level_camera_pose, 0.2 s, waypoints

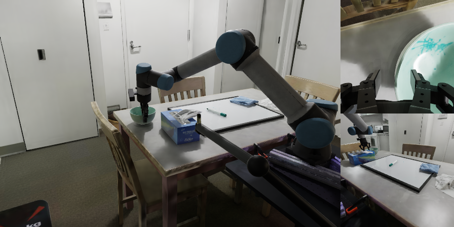R -141 531 1292, -4 98 19, -22 -19 96, 42. Camera 596, 0 37 93, 100 0 0
R465633573496598519478481596042

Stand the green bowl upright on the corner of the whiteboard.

R465633573496598518478481596002
